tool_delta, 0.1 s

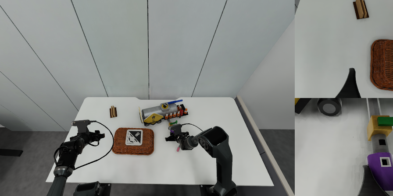R 171 925 425, -18 72 67, 96 0 27, 30. L -316 699 320, -7 79 61, 99 0 11, 60. Camera 955, -1 77 63, 100 2 0

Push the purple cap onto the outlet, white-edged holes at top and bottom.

R505502502499501501470 L500500500500500500501
